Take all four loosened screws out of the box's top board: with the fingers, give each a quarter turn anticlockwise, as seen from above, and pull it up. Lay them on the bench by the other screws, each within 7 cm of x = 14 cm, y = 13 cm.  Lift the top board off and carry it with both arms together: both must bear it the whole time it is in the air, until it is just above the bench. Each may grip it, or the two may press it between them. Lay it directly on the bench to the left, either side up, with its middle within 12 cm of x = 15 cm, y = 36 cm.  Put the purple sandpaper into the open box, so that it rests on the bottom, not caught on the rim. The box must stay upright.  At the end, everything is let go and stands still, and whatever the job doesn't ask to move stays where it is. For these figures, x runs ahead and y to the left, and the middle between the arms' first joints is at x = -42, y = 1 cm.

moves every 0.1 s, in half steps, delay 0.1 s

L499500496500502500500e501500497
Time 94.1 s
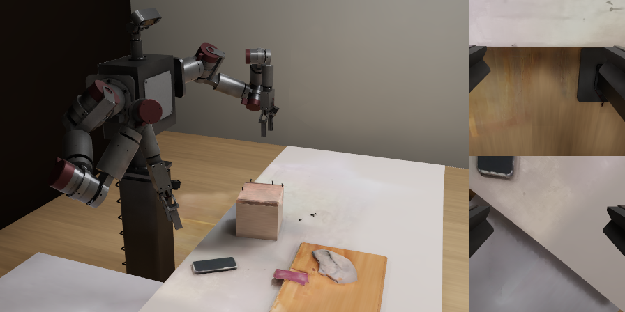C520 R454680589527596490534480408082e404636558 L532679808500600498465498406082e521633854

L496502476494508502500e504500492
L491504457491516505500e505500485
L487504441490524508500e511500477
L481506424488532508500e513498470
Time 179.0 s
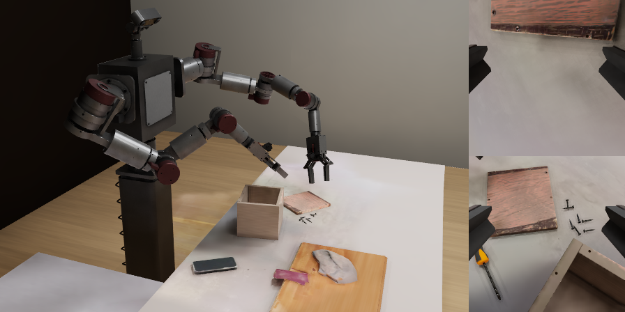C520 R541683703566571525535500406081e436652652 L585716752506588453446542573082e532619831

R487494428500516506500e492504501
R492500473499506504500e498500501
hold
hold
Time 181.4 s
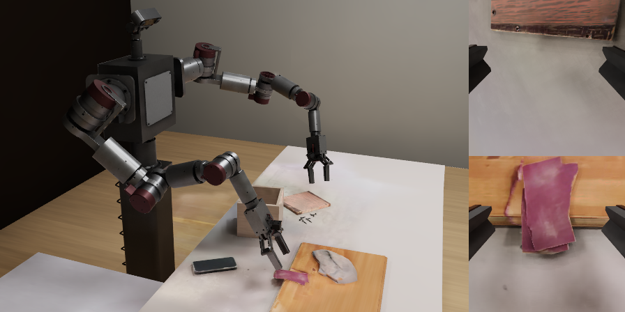C520 R535713593547587483468499405081e436659625 L585716752506588453446542573082e532619831

R496524499500502500500
R498524501
R498524501
R498522501
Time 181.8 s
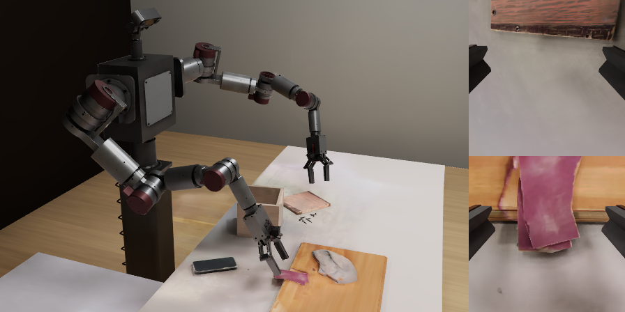C520 R534718593547586483468499405081e434660625 L585716752506588453446542573082e532619831

R498514501
R500512500
R502516499
R500514500
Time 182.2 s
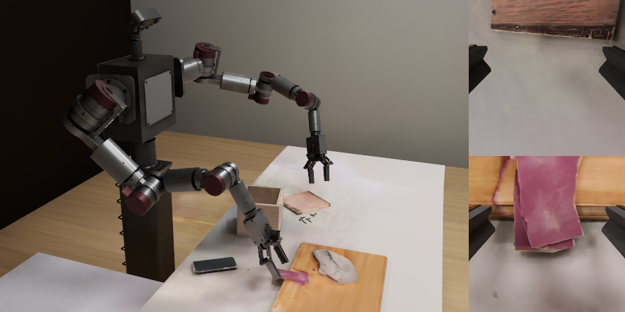C520 R534721593547587483468499405081e433661625 L585716752506588453446542573082e532619831

R499506498500500500460
R500502500500500500460
R500500500500500500460
R500500500500500500460
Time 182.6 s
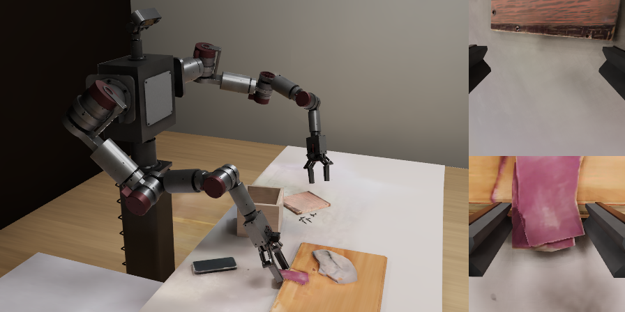C520 R535723593547586483468499405057e433661625 L585716752506588453446542573082e532619831

R500500500500500500460
R500500500500500500460
R500492500
R500484500
R500478500
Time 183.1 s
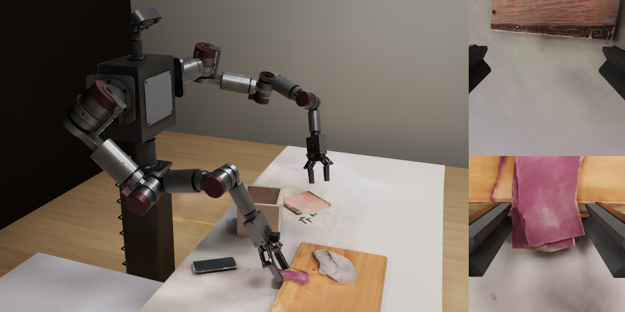C520 R534722593547587483468499405057e433661625 L585716752506588453446542573082e532619831

R500476500
R502472499
R502472499
R502484499
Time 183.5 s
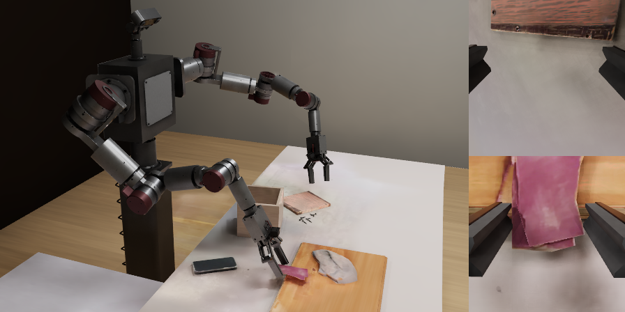C520 R534717593547587483467499406057e434660625 L585716752506588453446542573082e532619831

R500496500
hold
hold
hold
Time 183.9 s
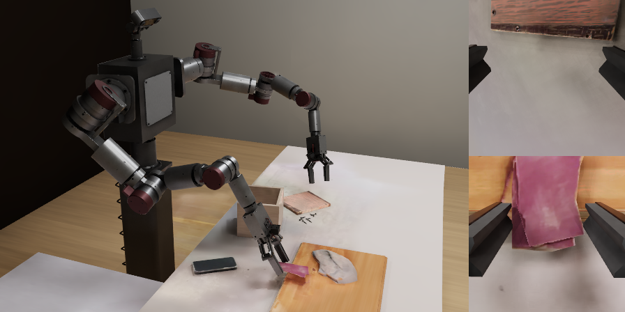C520 R534716592547587483467499406057e435659625 L585716752506588453446542573082e532619831

hold
R507494519504500499490e505496502
R522474568512498498490e515488507
R538452631522494496490e524480515
R542430683528488496490e533472522
R527414718529484498490e538466529
